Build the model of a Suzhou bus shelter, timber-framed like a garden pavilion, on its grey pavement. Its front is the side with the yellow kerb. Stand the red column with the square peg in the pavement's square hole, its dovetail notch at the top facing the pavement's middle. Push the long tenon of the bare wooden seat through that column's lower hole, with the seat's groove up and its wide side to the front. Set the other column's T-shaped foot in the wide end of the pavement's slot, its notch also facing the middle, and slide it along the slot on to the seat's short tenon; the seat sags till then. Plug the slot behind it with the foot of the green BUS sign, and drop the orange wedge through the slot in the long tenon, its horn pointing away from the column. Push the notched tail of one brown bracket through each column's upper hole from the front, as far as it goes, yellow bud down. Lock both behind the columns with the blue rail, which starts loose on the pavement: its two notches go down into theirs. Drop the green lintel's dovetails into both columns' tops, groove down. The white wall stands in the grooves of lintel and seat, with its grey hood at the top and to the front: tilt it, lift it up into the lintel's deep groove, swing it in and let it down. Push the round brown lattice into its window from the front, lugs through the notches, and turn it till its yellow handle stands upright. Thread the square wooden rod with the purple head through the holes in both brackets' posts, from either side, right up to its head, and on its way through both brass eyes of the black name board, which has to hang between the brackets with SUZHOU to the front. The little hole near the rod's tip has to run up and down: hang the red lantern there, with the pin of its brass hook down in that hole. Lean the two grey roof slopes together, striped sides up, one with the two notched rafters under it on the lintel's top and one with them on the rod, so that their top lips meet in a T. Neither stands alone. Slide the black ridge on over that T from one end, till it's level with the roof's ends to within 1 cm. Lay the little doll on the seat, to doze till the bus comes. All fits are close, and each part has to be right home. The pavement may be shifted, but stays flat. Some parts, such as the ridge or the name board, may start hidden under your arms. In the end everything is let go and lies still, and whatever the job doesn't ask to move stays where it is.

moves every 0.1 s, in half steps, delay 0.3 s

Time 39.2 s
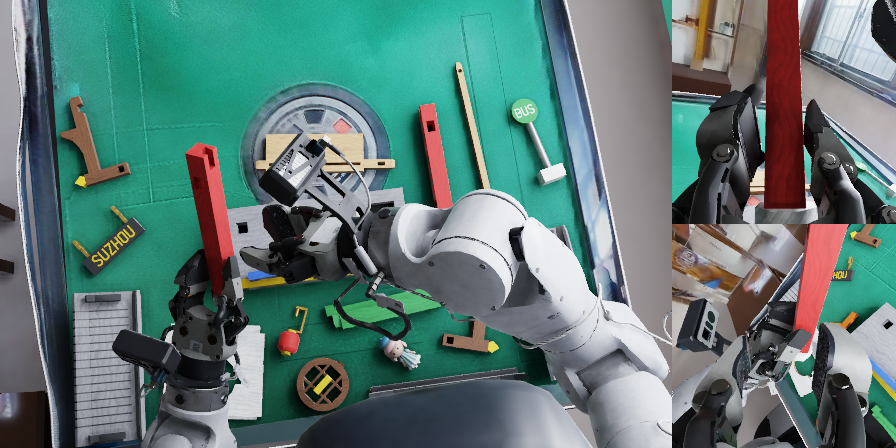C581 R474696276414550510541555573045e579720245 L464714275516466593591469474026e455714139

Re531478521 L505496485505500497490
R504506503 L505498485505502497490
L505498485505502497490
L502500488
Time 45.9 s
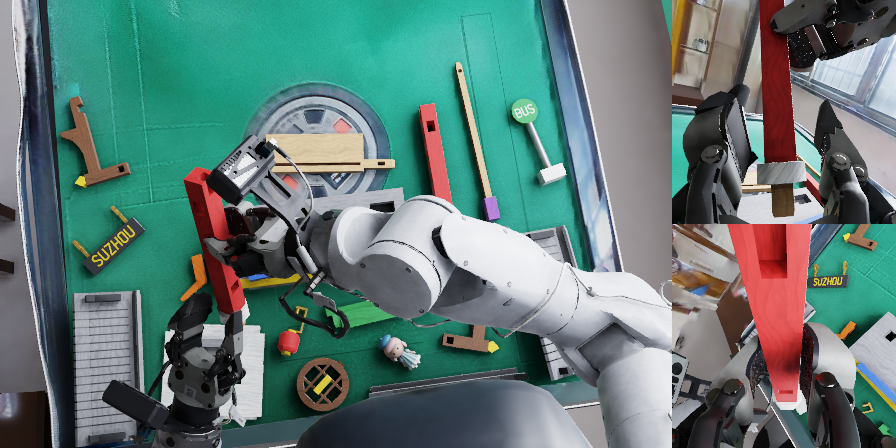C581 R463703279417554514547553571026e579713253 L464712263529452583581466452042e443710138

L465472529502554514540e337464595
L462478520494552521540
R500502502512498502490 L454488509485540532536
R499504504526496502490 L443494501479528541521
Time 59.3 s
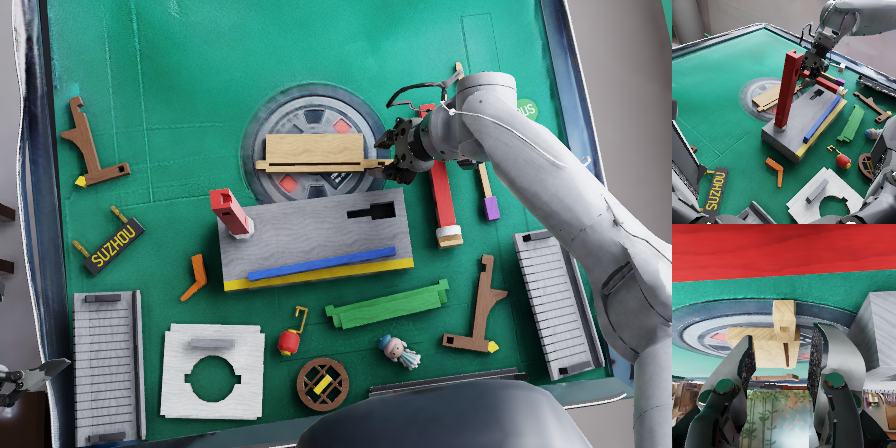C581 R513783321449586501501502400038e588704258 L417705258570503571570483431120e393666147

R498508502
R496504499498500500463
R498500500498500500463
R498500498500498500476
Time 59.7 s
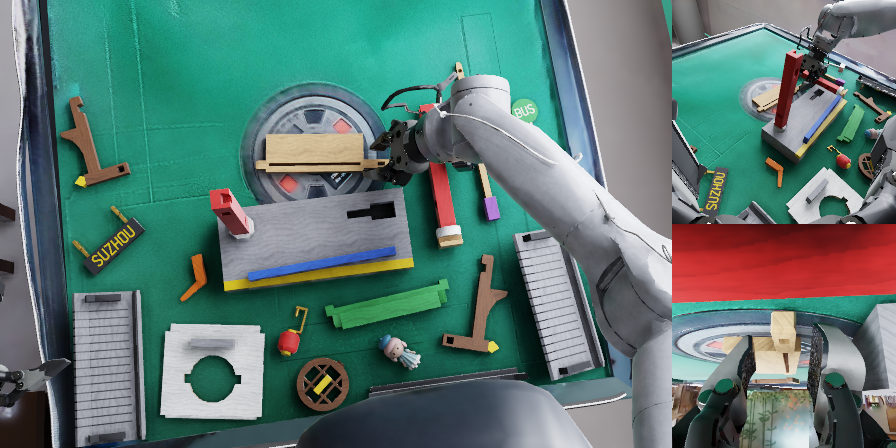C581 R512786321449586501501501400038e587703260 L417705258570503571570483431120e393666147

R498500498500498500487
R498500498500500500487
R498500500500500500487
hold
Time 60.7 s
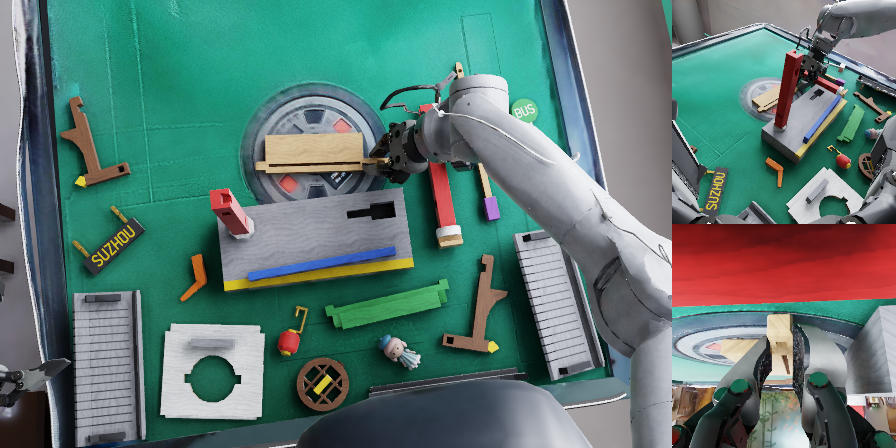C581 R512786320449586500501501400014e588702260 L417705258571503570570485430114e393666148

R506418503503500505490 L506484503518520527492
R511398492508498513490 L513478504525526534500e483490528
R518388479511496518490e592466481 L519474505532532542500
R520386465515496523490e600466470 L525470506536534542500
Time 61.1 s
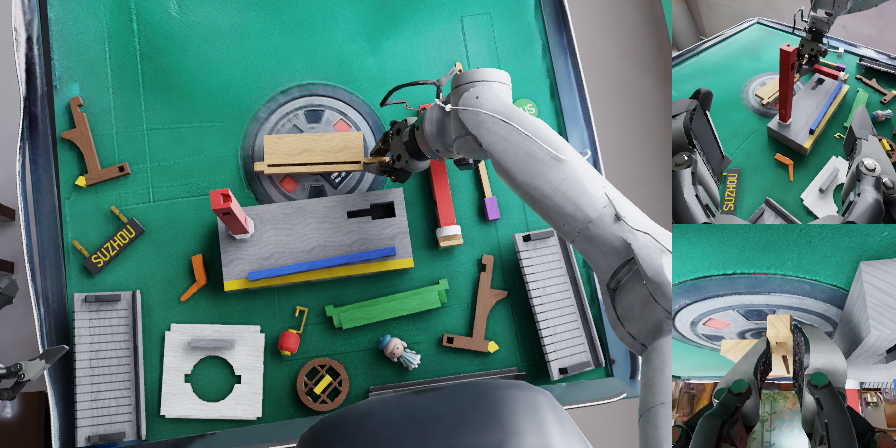C581 R512775319448586499502501400014e594700259 L418703258577508563563501422083e391667150

R519388457516494525490 L529464509540534541500
R513392445516492529490 L537464510542538539500e482480538
R508398438518494529490 L543464509542540539500e481476541
R499404429518494527490 L548472506541540537500
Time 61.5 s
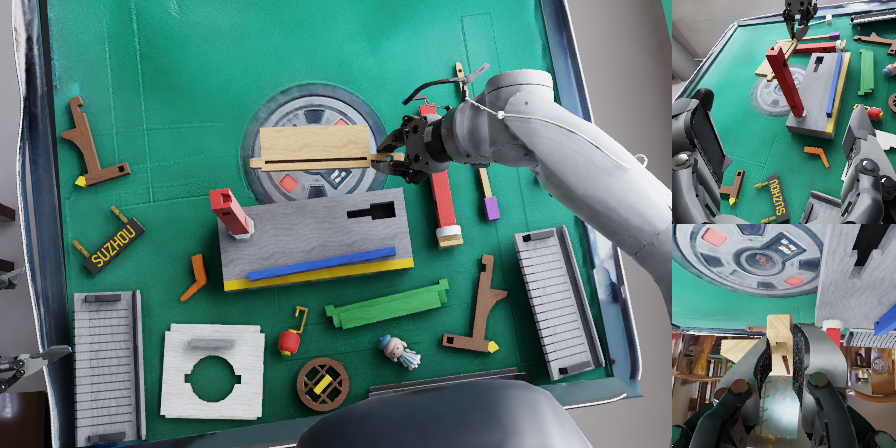C581 R514752313435576505505510401014e610695254 L423699259586520546537537415083e388665156

R494408422516492525490 L548472506541540535500
R483416416513494520490 L549472508541542535500
R476422413512496516490 L551470510543544533500
R458430408509494510490 L551474508542546531500
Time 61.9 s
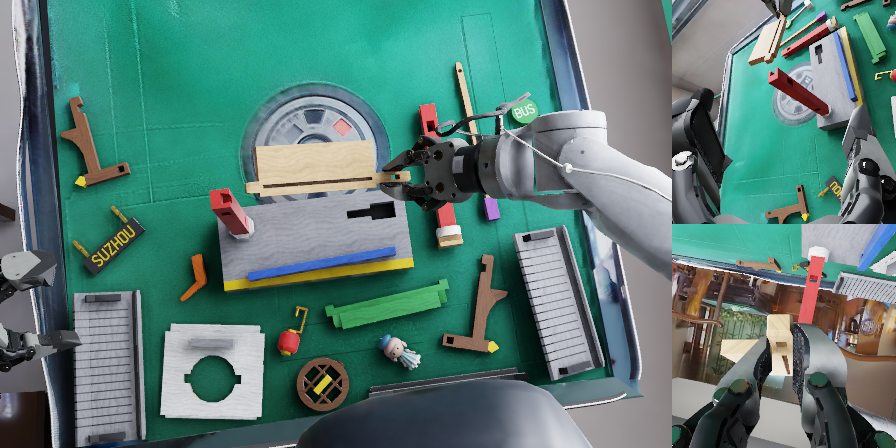C581 R512731299420560509507524403014e624691245 L431693260590533529499567426083e385662165

R448440410504496501490 L551476508540546531500
R432452418499498492490 L551480510539548533500
R419460426496498485490 L551482508537548532500
R412476445495498483490 L549486508538550530500
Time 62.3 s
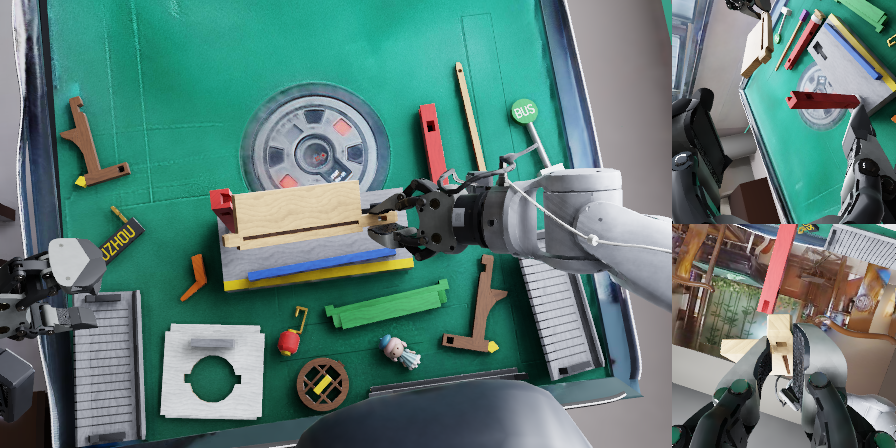C581 R505718282417555511506529404014e626689242 L441688262587548512461581455083e382658176

R409486461493498483490 L547488508536550530500
R426496482494498487490 L545494509533550534500
R440500494497496493490 L545496509533552534500e520432566
R467502501e461512516 L543498507531552533500e526422563
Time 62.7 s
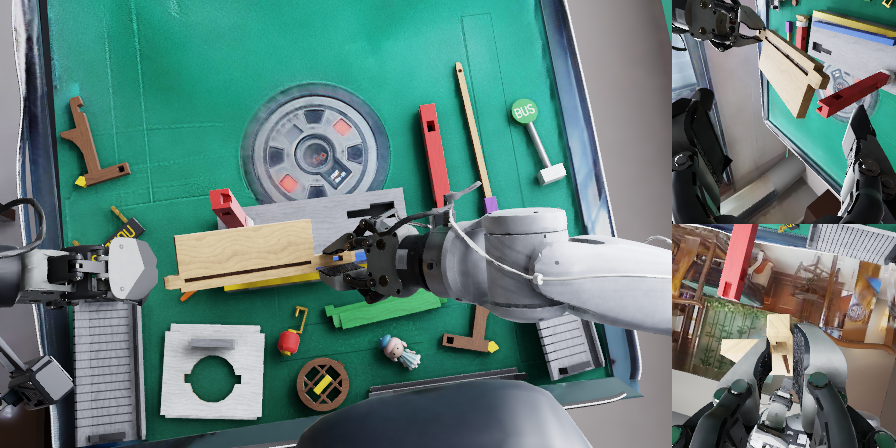C581 R488715271426567509509523403014e613692254 L452686265573568497432573501083e383649191

R488500500e483512503 L535502508528550537500
L535506510528552537500
L533510507526552537500
L529512507524552538500
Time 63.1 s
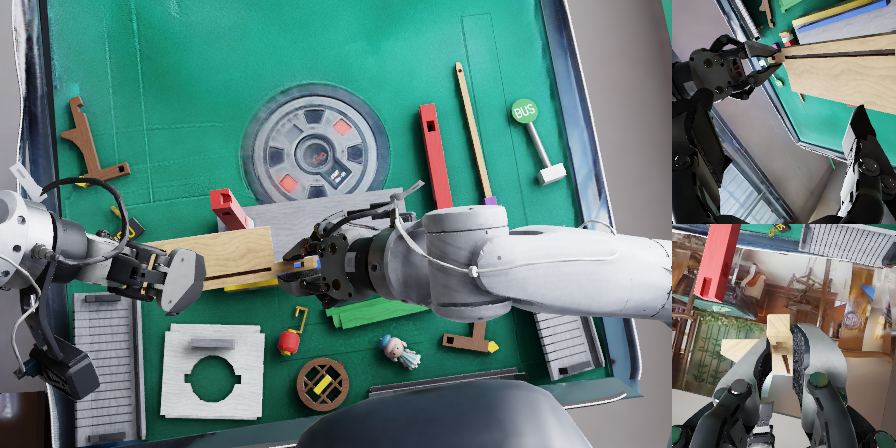C581 R482715271428569507511521403014e604693259 L459686266555583491424553538083e387639202

L527514506524552540500e558422544
L523518506522552540500e567418535
L515522507521550544500
L511524506520546542500
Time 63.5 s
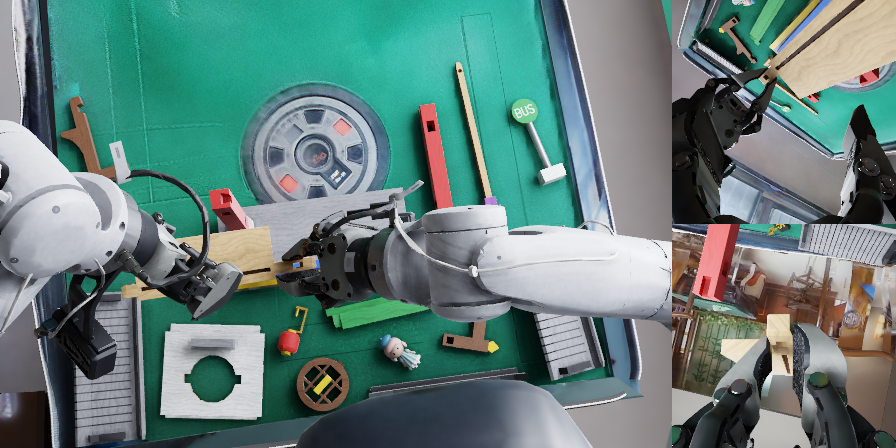C581 R482715271428569507511521403014e604694259 L466689268522597493438520576083e397625214

L510524504518544539500
L506520503515536535500e571440510
L506516501511532530500e573436500
L495510503510522526500
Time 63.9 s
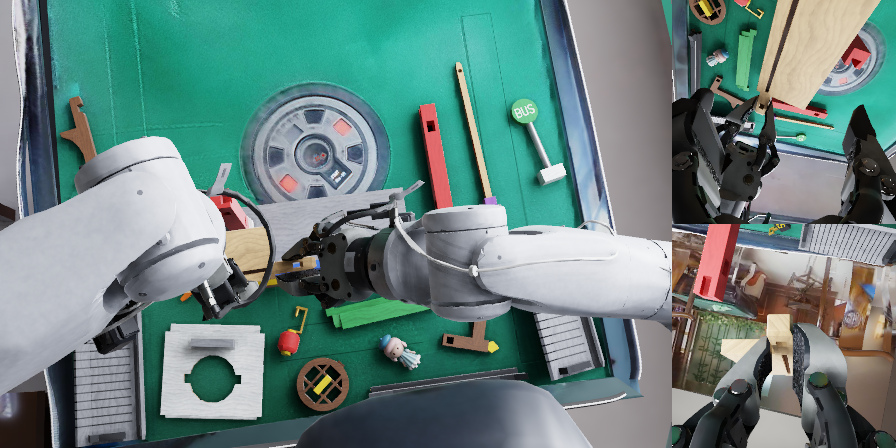C581 R482715271428569507510521403014e604694259 L467694270495600503460495592083e409615220

L496510501507518519500
L498512500505516517500e543470495
L498512500505516517500e552464490
L496504501504508511500
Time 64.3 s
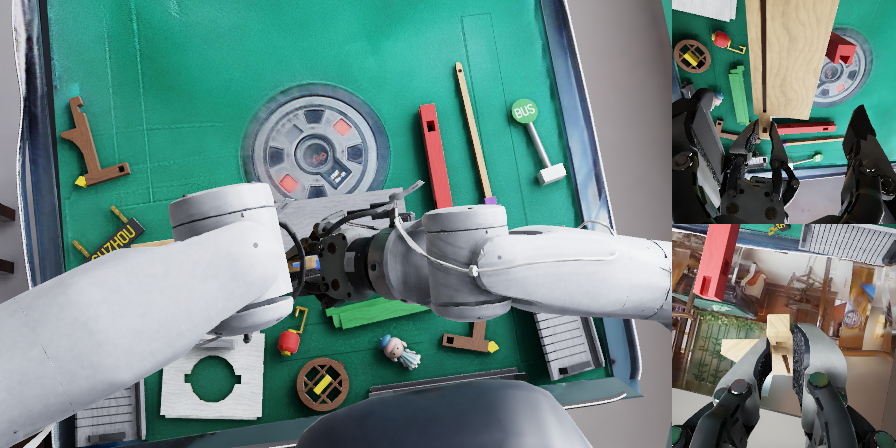C581 R482715271428569507510521403014e604694259 L468697271479597512480483596083e420606221

hold
hold
hold
L494520501
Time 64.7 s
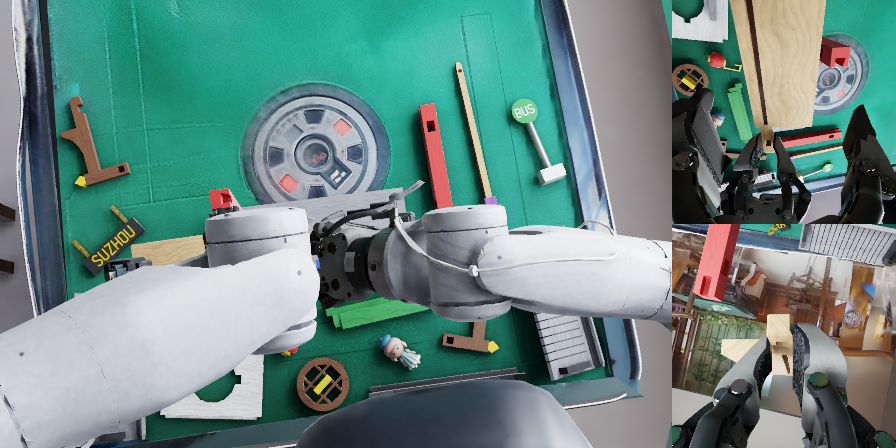C581 R482715271428569507510521403014e604694259 L468698271473595516487480597083e425603221

L488536502
L488536498
L492530501500498500500e520494503
L493528503e524490502
L489522502
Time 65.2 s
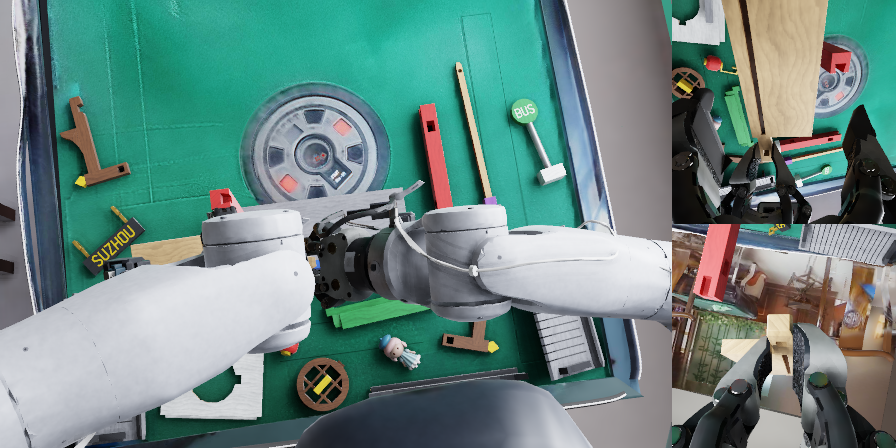C581 R482715271428569507510521403014e604694259 L466703271473595517487479597083e426603222

L492514501
L496514499
L496514499e518494503
L496516499e522492502
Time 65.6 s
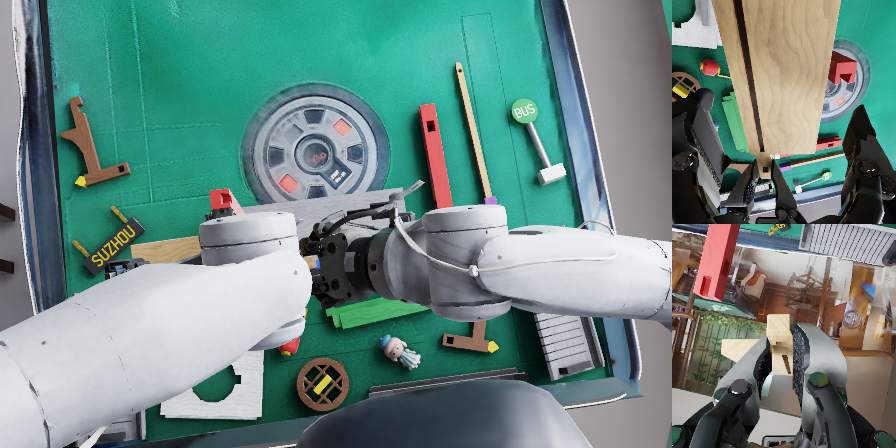C581 R482715271428569507510521403014e604694259 L465707272473595517487479597083e429602222

L492514501
L494514501
L498510500498500502460
L500506498498500502460e512496502
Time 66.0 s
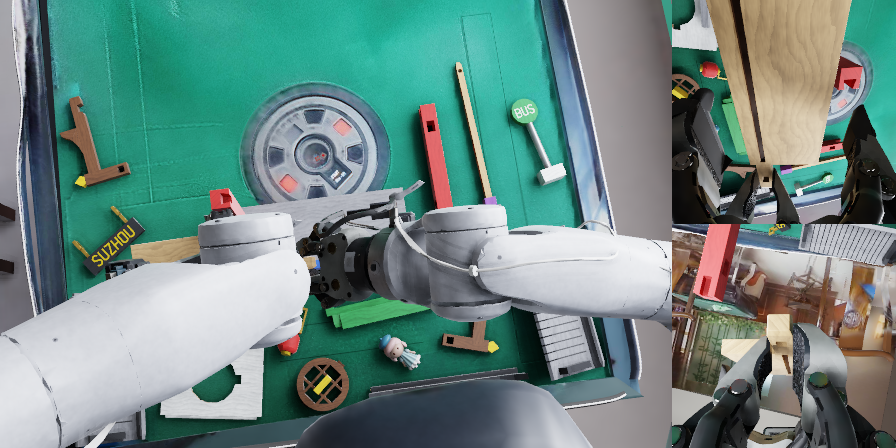C581 R482715271428569507510521403014e604694259 L464710272473595517487479597083e431602223

L500502500500500500460e509496497
L498500502500500500460
L498498502500500500460
L498498500500500500460
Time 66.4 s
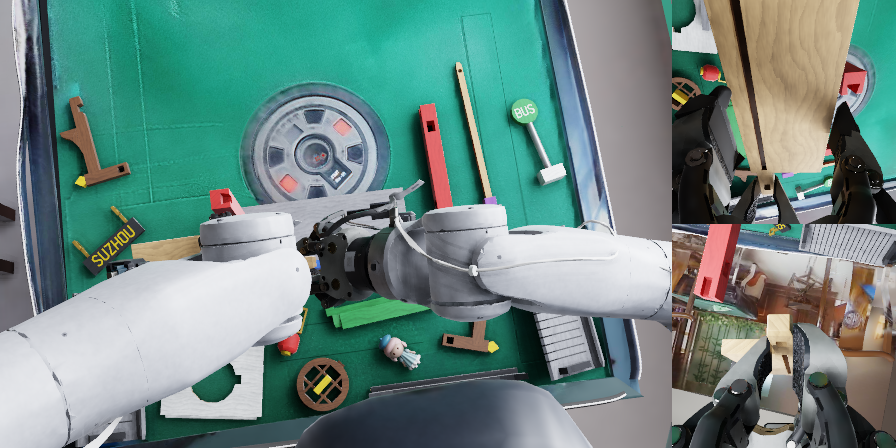C581 R482715271428569507510521403014e604694259 L464711272473595516487479597064e432602223

L498500500
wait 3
R500500500500500500519
R500500500500500500519
R500500500500500500515
hold
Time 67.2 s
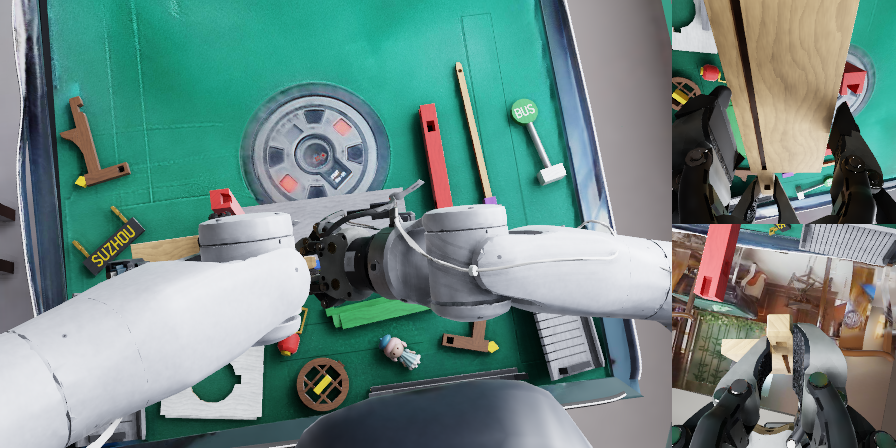C581 R482715271428569507510521403016e604694259 L464711272473595516487480597064e432601223

hold
hold
hold
R516484499
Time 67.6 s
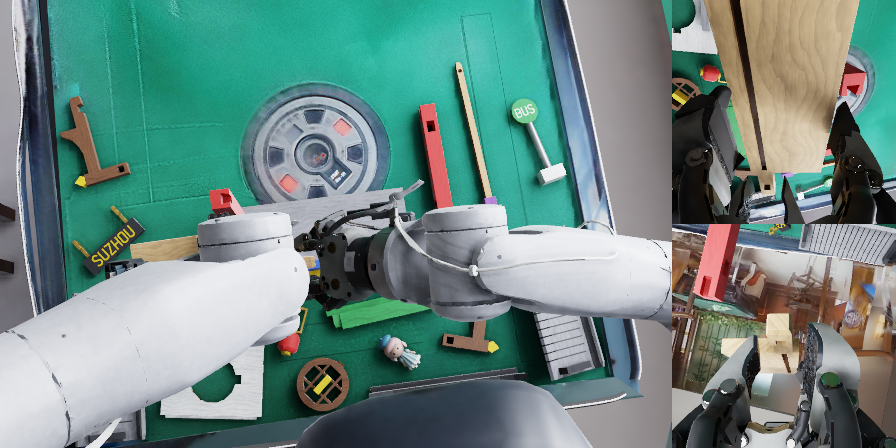C581 R482715271428569507510521403031e605693259 L464711272473595516487480597064e432601223

R533468497
R544456501
R548454502
R532472503
R513492506e505504495
R504502503e498508498
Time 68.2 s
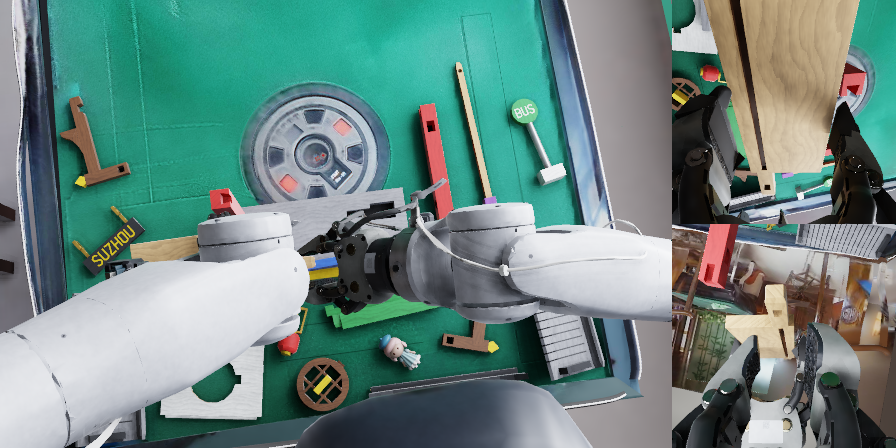C581 R490707270427569506511520403031e608691258 L464711272473595516487480597064e432601223

hold
hold
hold
R503486517504498499540 L502498500497494491490
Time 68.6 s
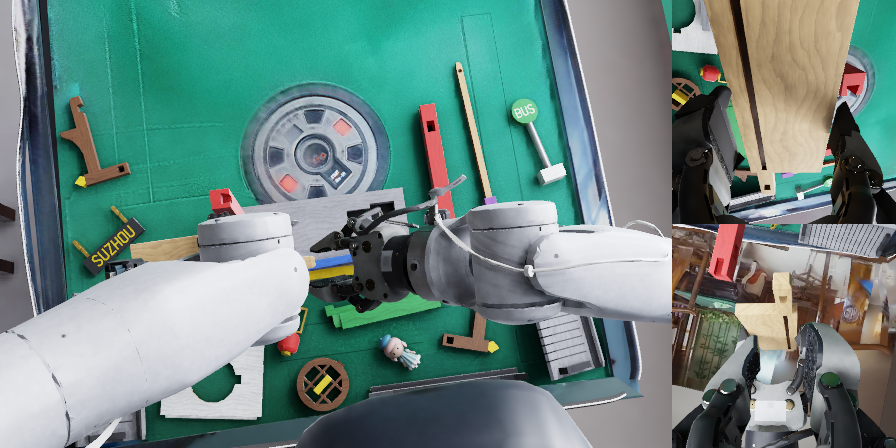C581 R491706270428569507510521403031e611690257 L464711272473595516487480597064e431602223

R506470535508498499540 L504498501493486483490
R512446561524494500540 L504500503491482478490
R519434572537486498540 L504502503490482476490
R532426576551482496540 L508502503487474467490e465514492
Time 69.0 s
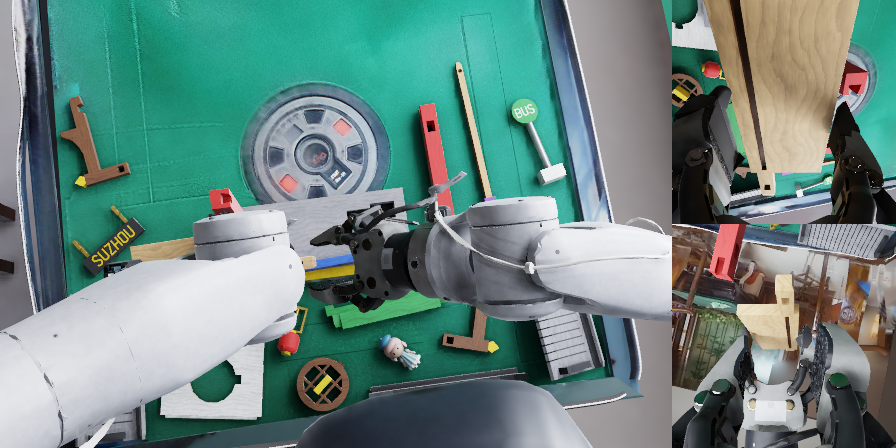C581 R492702274428569509513526404068e611687258 L464710272479597512480484597064e428603222

R543424574561480498532 L511502506484466461490e457520493
R553432557563478498517 L515502510485458457490
R558440542563478496506 L520508513485454453490
R558452528559480496500 L524514514487452455490
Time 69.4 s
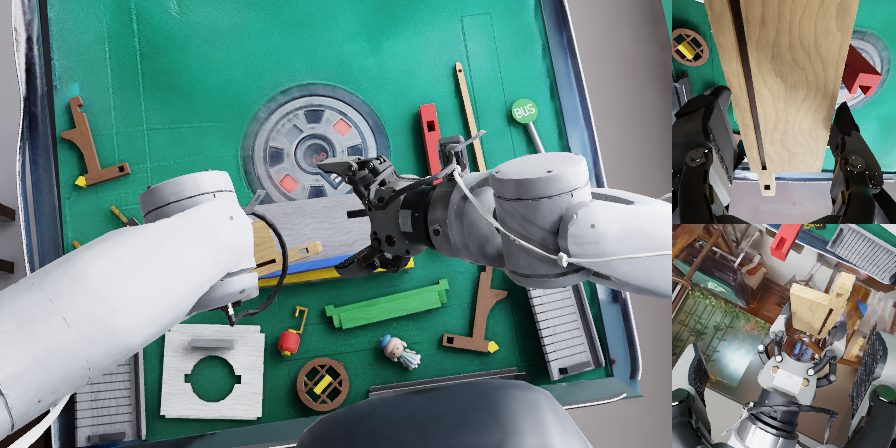C581 R498688288426564523528560425117e615683257 L467710272502600500459501591064e419607221

R556460519555480497500 L526516514487450457490
R555470511549480498500 L530522515486448459490
R554478507545482497500e564482433 L534526518488444462490
R558484503547484496500e574460419 L536532518487444466490
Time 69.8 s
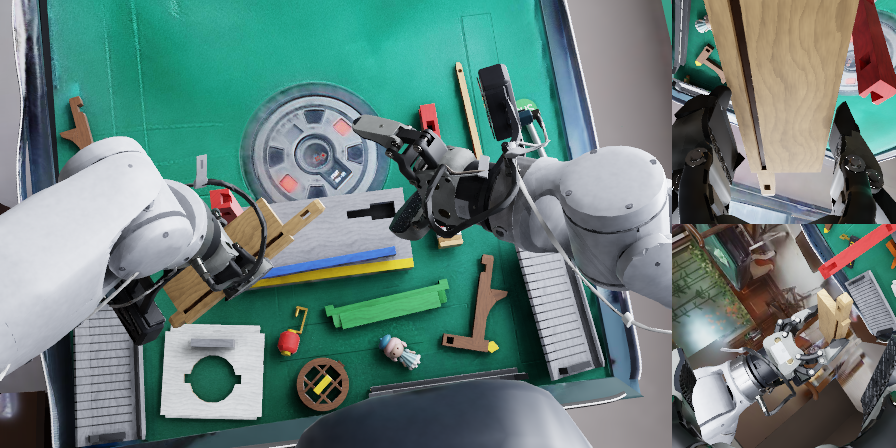C581 R508678293423553535539583459120e623681250 L472712275531595497437523574064e411613221

R564486502552482494500 L538536514487444467490
R571492497556480493500 L540542515487442469490
R578496496560480492500 L540546513486442473490
R581506491558482491500 L542550513487440478490
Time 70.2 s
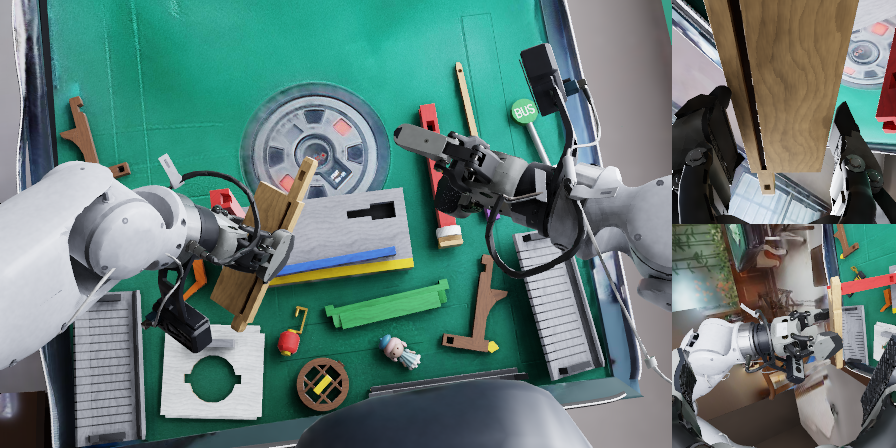C581 R519671294416537540542591505120e636675231 L480718280555583511420548536064e404622222

R579514491554482491500 L544552515487440480490
R577526486552482490500 L544556513483440483490
R575528488550484492500 L544560513482440487490
R575536486550484492500 L545562511481440491490
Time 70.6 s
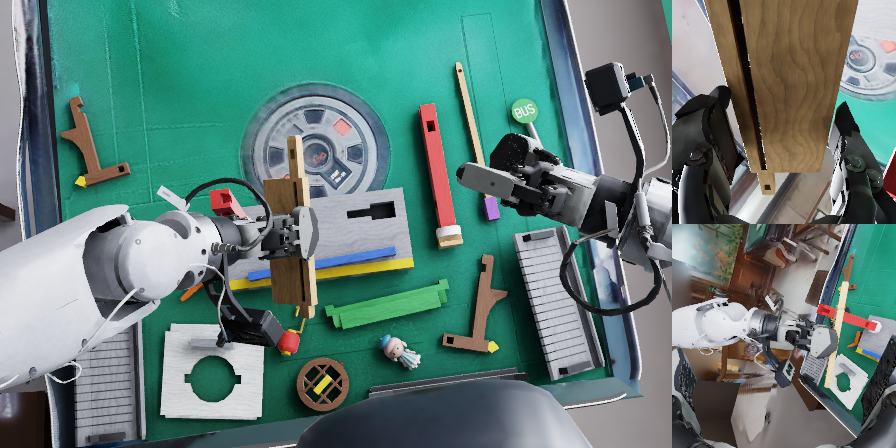C581 R532669290410520538539576551120e644660211 L488727286558575531422563494063e403631228

R576542484552482494500 L543566509479440493490
R572558481547484496500 L539566510476440496490
R566568482543486497500 L534564514474442500490
R551578484533488497500 L532562513471442501490
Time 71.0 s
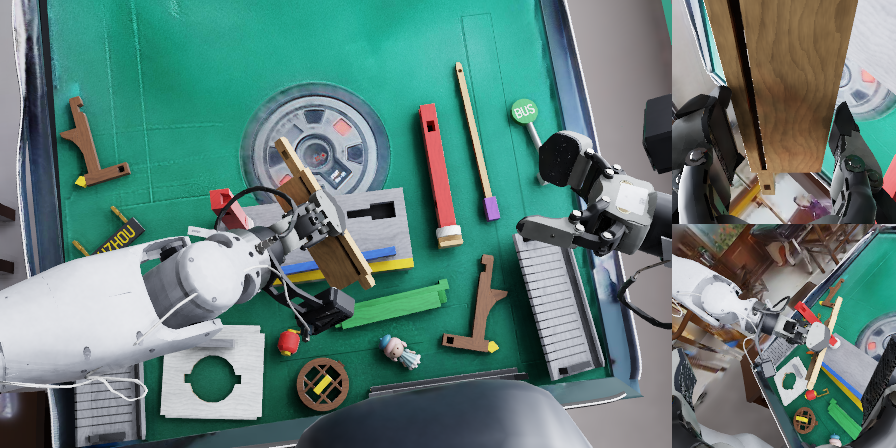C581 R544673286405511531532551580120e645652200 L494738289547576544436564457063e408641237

R538584490522492500500 L528562515469444503490e586530555
R521584493510496502500 L520560511467446505490e588518547
R511584498 L510556516466448511490
R500570500 L502550512464452510490
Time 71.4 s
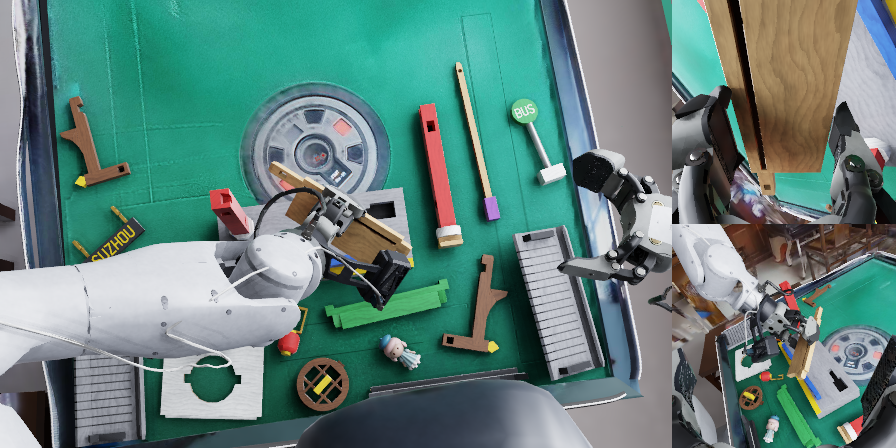C581 R555691282403506524524526594120e645654200 L500752292524588541466547419063e422651249

R496556501 L499544508462454508490e566518521
R496530499 L493532507466462507490e558502516
R500512500 L486520510472472508490
L482512509479478507490
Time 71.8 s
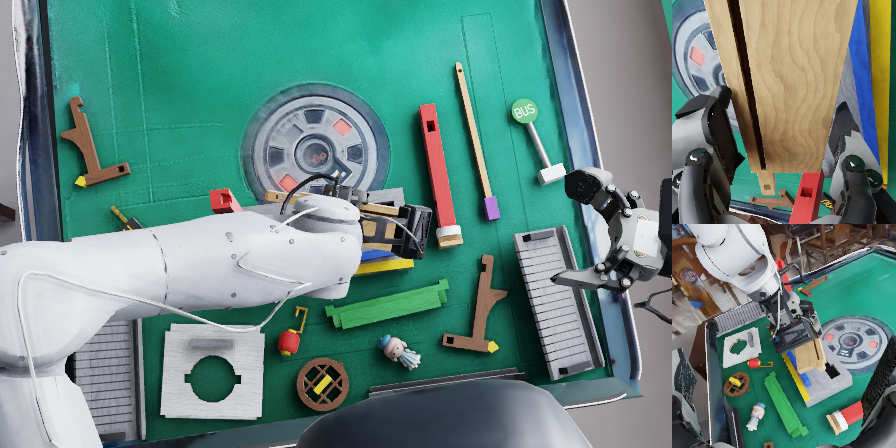C581 R555702282403505524524525594120e645658204 L500761292508597522493523403063e434655254

L488510502483484503490e528492505
L490508498486488502490e532482505
L485504506489490504490
L489502508493494503490
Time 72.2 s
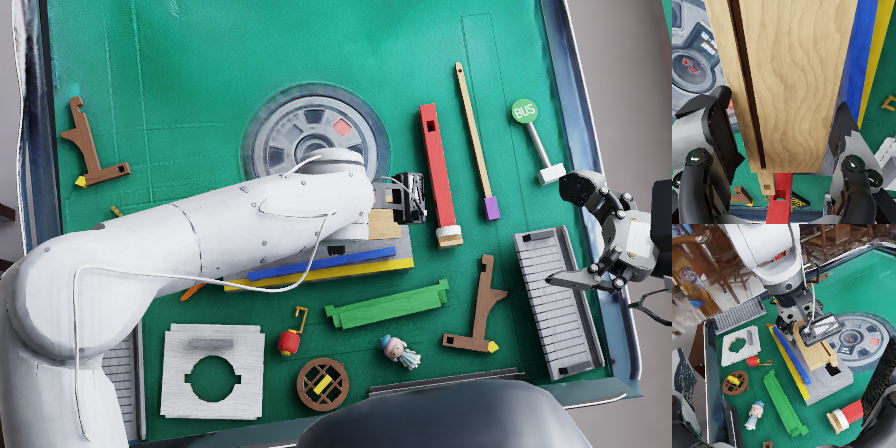C581 R555703283403505524524526594120e645659205 L498764292503600505509505401063e441656256

L495502503
L498504498
L498504498
L498504498
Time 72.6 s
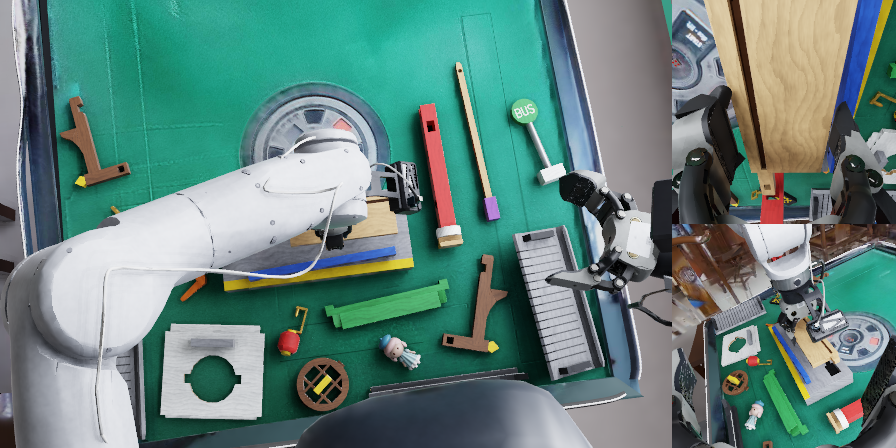C581 R555704283403505524524526593120e645659205 L496764293502600501512500401063e444654256

hold
hold
hold
hold
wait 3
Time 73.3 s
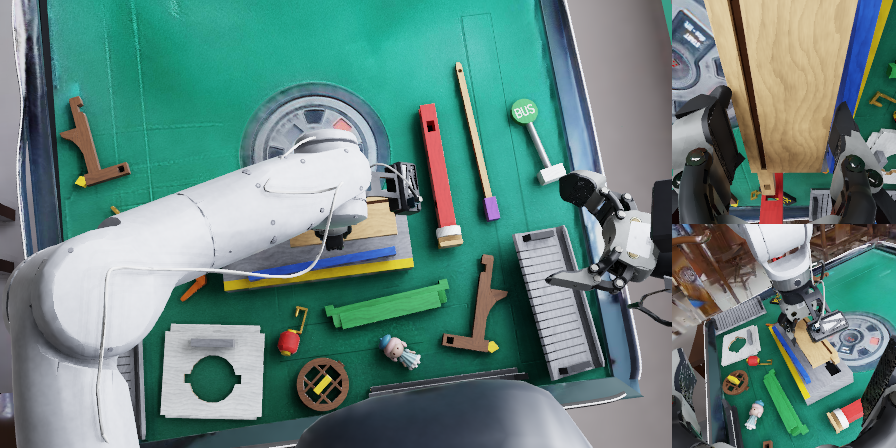C581 R555704283403505524524526593120e645659205 L496765293501600500513500401063e443654256

L494496497502500498490
L491494494505500495490
L492494497
L492496501e510472500
L494496501e518470499
L489494504
L492496501
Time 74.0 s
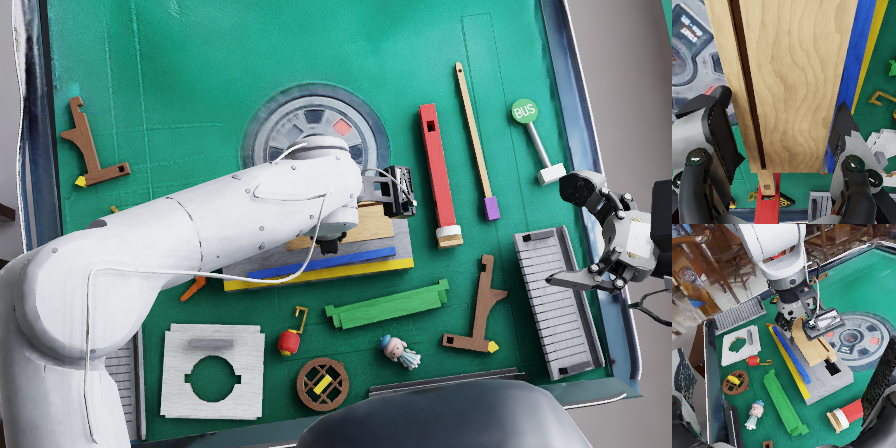C581 R555704283403505524524526593120e645659205 L495765292504600502513501401063e442653256

L492498499
L492498501e508482499
L494498501e510482500
L496498499
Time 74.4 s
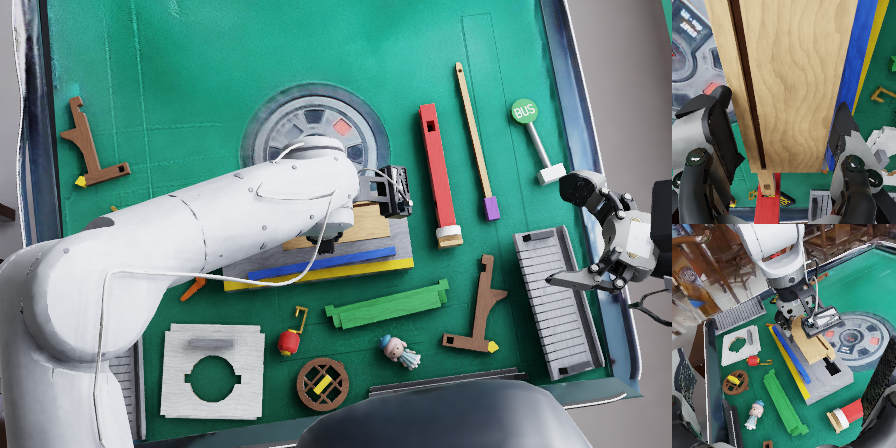C581 R555704283403505524524526593120e645659205 L493764292503600502513502401063e444649256

hold
hold
hold
hold
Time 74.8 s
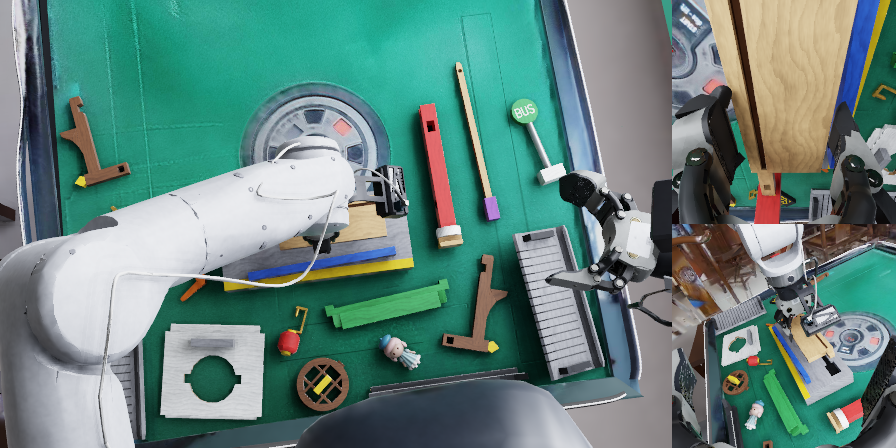C581 R555704283403505524524526593120e645659205 L493764292503600502513502401063e444648256

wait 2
L496500501
L492500501
L486500500
L484498497
L486498498e504484499
L486500500e507484497
L482500499
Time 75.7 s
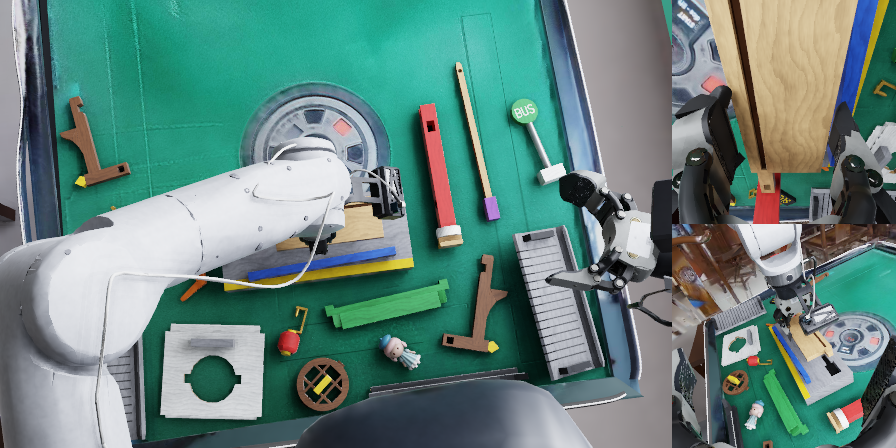C581 R555704283403505524524526593120e645659205 L491764291504600502513502401063e444647256

L486500498
L492500501
hold
hold
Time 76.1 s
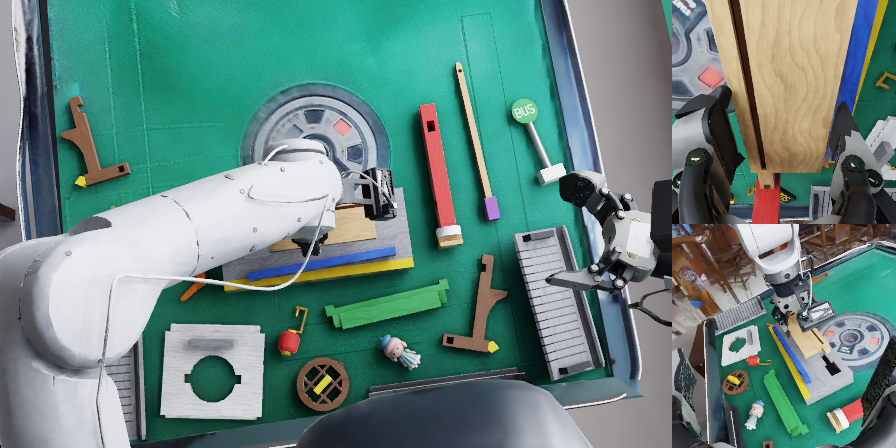C581 R555704283403505524524526593120e645659205 L488764291504600502513502401063e443645255

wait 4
L498500500
L494500499
L490500498
L486500498
L484500497
L485500495
